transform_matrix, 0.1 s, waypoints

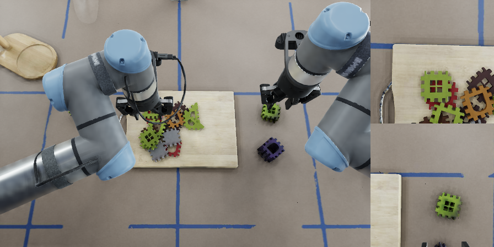R 493 -266 146, 0 0 -100, 0 -100 0, 45. L 488 74 87, 0 -1 -100, 0 -100 1, 62. Camera 195 -17 815, 35 -1 -94, -1 -100 1
right matrix: 1.000 -0.001 0.001 0.493 -0.001 -1.000 0.001 -0.266 0.001 -0.001 -1.000 0.146; gripper: 0.045
left matrix: 1.000 0.000 0.001 0.488 0.000 -1.000 -0.008 0.074 0.001 0.008 -1.000 0.087; gripper: 0.062

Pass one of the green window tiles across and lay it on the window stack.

right matrix: 1.000 -0.002 0.001 0.493 -0.002 -1.000 0.001 -0.265 0.001 -0.001 -1.000 0.146
left matrix: 1.000 -0.001 0.002 0.497 -0.001 -1.000 -0.010 0.078 0.002 0.010 -1.000 0.083
